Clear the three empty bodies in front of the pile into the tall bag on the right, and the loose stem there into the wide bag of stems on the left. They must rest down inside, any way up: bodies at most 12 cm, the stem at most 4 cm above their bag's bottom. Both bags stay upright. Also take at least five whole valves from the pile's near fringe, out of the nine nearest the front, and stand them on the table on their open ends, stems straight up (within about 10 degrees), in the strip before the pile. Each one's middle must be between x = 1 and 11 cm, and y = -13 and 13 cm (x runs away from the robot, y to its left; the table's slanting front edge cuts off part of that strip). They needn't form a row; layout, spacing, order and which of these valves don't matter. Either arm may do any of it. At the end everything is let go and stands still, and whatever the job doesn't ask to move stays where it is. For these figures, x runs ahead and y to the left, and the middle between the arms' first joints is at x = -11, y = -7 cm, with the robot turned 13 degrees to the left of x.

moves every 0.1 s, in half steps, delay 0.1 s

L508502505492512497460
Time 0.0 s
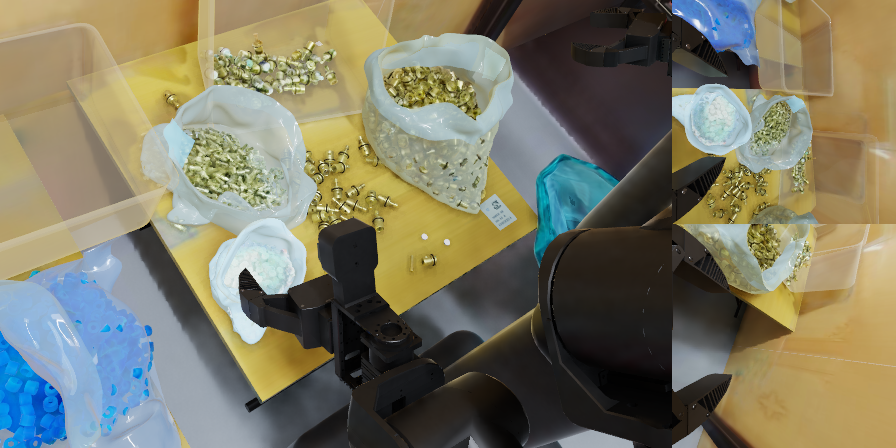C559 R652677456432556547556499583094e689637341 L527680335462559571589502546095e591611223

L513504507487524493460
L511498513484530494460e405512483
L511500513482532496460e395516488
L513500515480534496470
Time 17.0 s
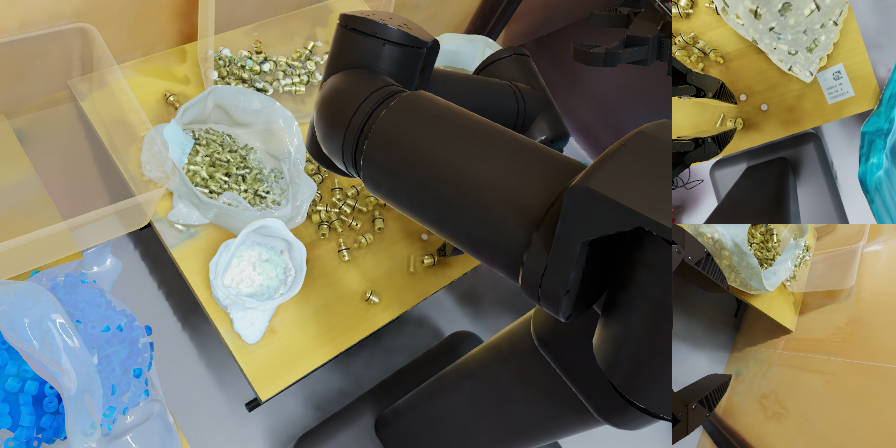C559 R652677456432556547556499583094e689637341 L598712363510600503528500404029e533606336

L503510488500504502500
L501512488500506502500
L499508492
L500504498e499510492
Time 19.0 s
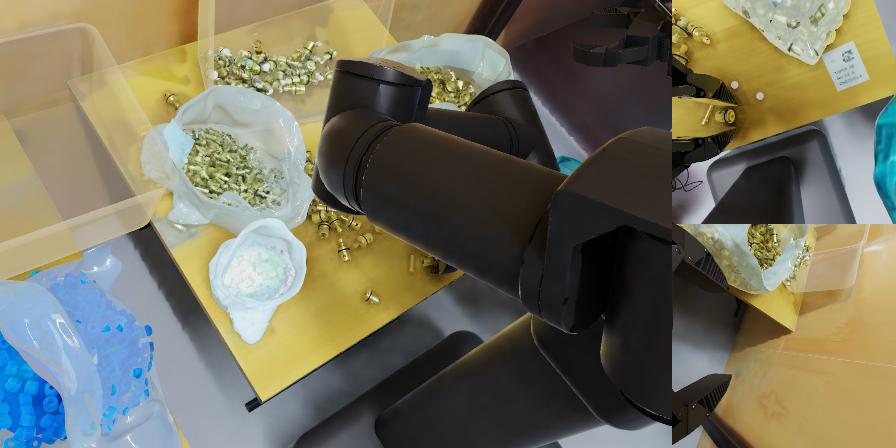C559 R652677456432556547556499583094e689637341 L598721360508600502526500404029e536614332

L500504500500498500479
L502504500500498500479
L502502500500500500485
L500500498500500500491
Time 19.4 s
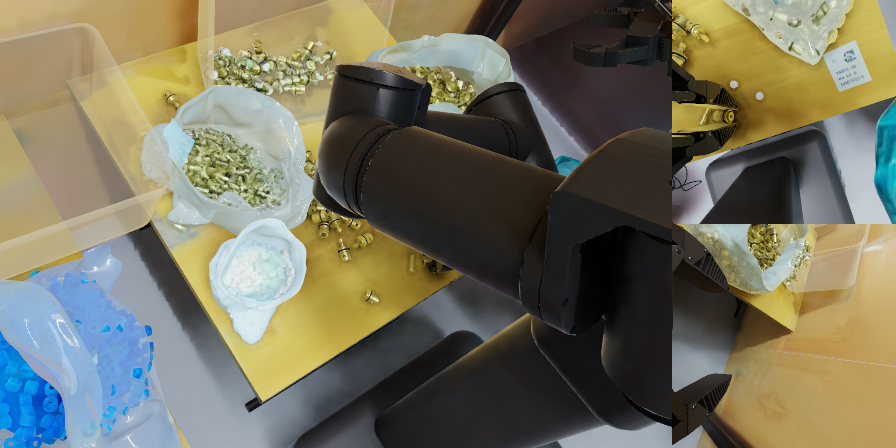C559 R652677456432556547556499583094e689637341 L598722360508600502527500404018e536614331

L500482498500500500491e493506489
L500464498500500500491e489502491
L506456501
L504454502
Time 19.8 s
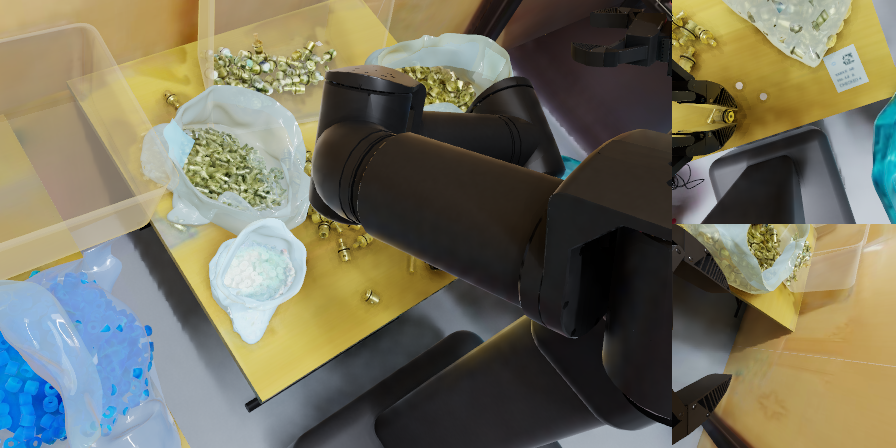C559 R652677456432556547556499583094e689637341 L598717360508600502527500404018e535615330

L499470506
L500488504
L498498502
hold
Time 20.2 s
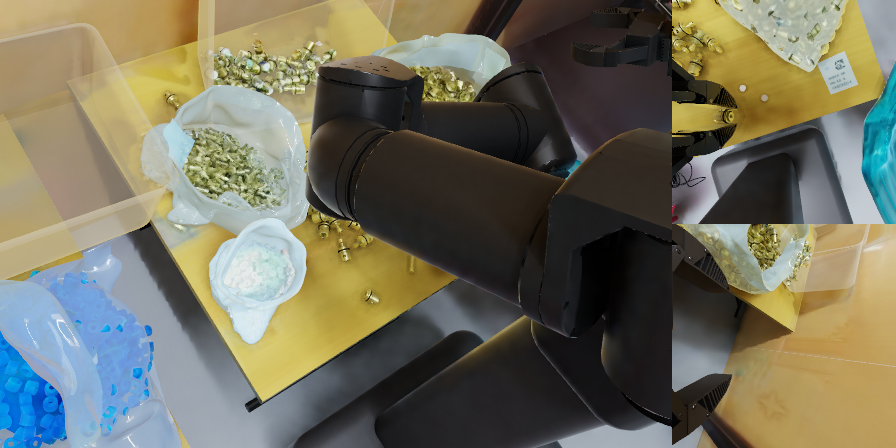C559 R652677456432556547556499583094e689637341 L598713360508600502527500404018e533613331

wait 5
L501486512500496498490
L499474526500494496490
L495452554503488492490
L493436570505484490490
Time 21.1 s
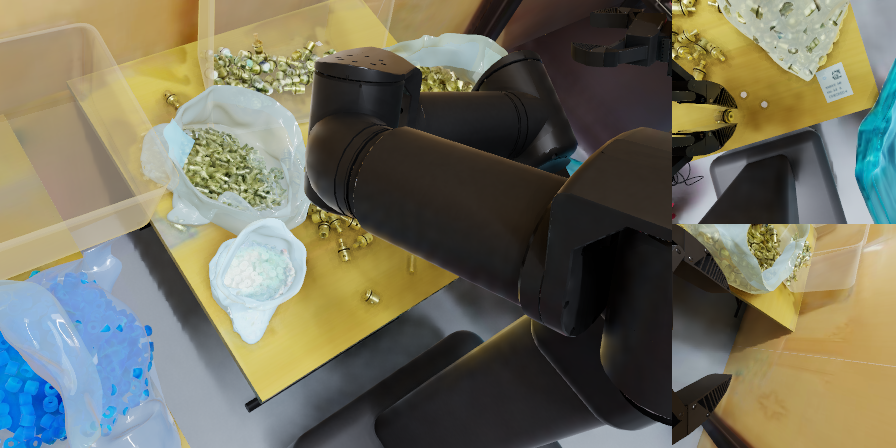C559 R652677456432556547556499583094e689637341 L598709364511599502531499405018e532612331

L490424581507482489490
L492422582505482488490
L490422583507480489490
L492422584507480489490
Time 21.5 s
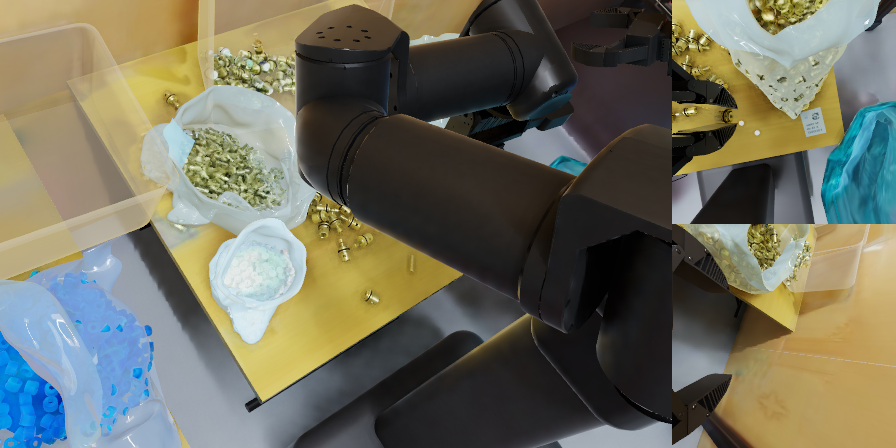C559 R652677456432556547556499583094e689637341 L597694379518598508542499409018e529606333

L490426583507480489490e490462519
L490426585509478489490e492460519
L490440579511480491490
L494456566509482491490
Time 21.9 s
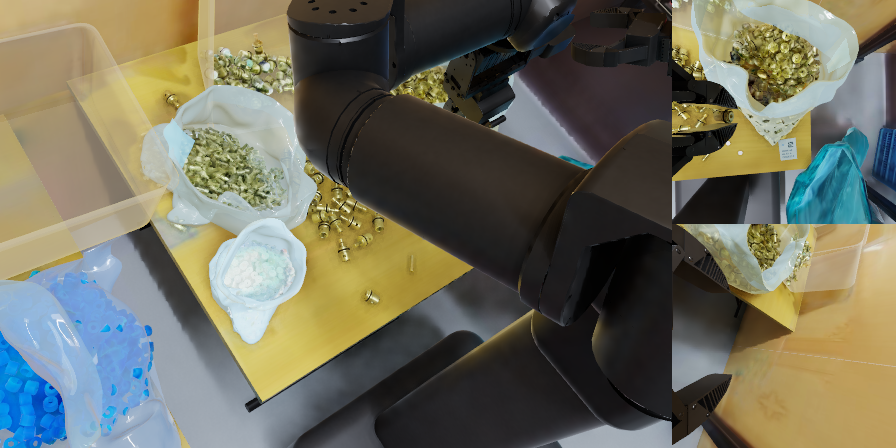C559 R652677456432556547556499583094e689637341 L595679395524596516555500417018e527601336

L497470554507482489490
L499476552507480489490
L499490550509476487490e498506496
L499498552512474485490e497512492
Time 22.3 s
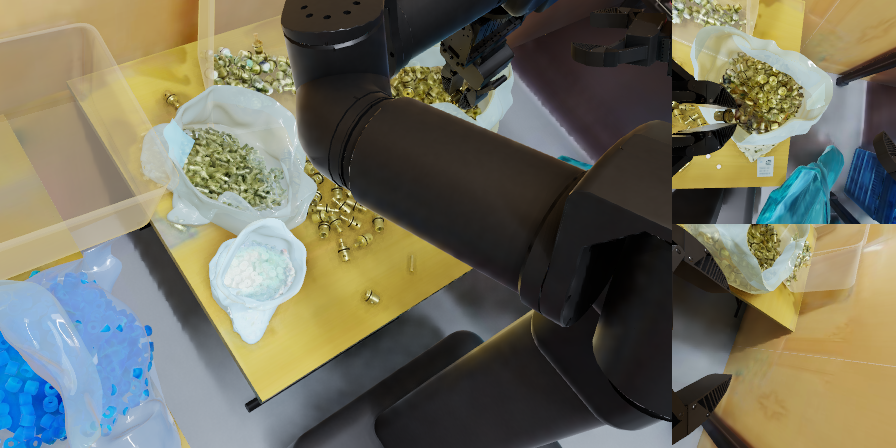C559 R652677456432556547556499583094e689637341 L594673407529592526566500425018e528601336

L489510551511472489490
L495518548513472487490
L504530541511478489490
L500540536507480493490
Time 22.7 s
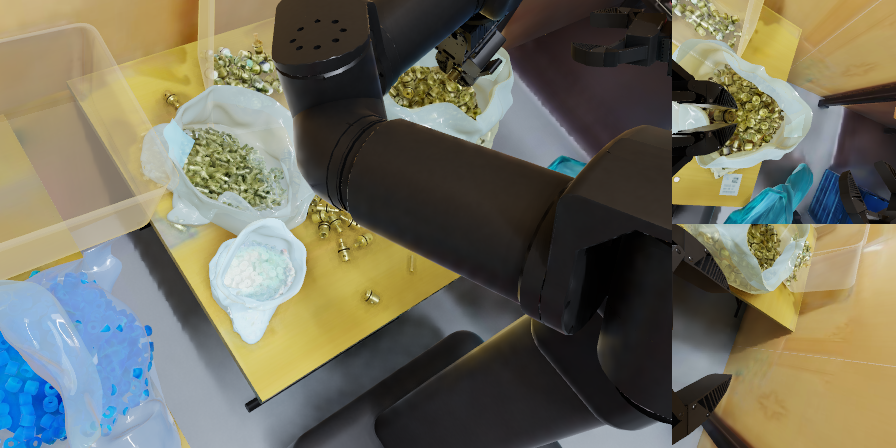C559 R652677456432556547556499583094e689637341 L593674418530586540579501439018e529606333

L505546529505488494490
L510550519502494496490
L505534507
L508530503
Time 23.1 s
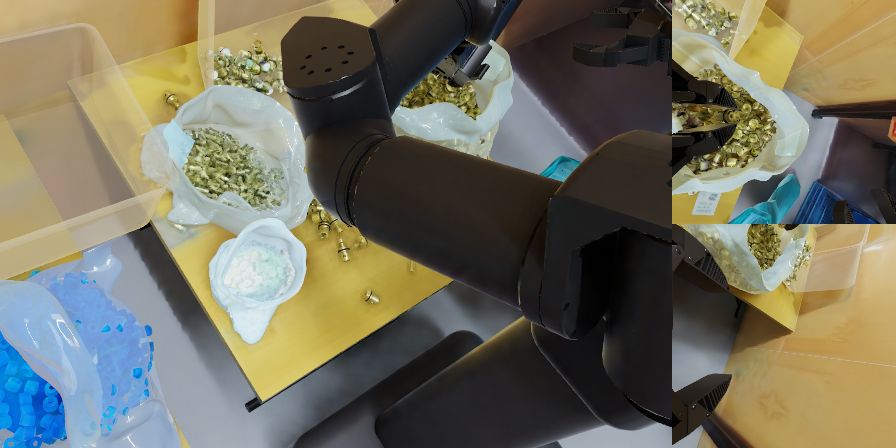C559 R652677456432556547556499583094e689637341 L594683424529584546584500446018e532611332

L507530507
L508534501
L504524500
L504520502
